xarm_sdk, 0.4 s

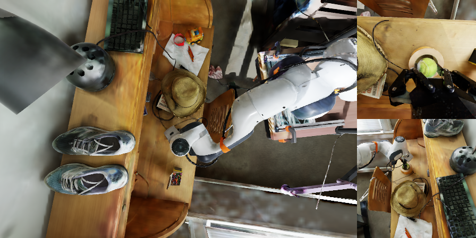R 732 223 55, 3 -1 -100, 25 97 0, 58. Camera 718 148 944, -1 -6 -100, -99 12 0
arm.set_servo_cartesian([731.8, 222.6, 55.5, -179.9, 2.0, 165.3])
arm.set_gripper_position(594)

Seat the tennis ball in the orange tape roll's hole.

arm.set_servo_cartesian([732.8, 223.2, 55.7, -180.0, 1.9, 165.3])
arm.set_gripper_position(732)
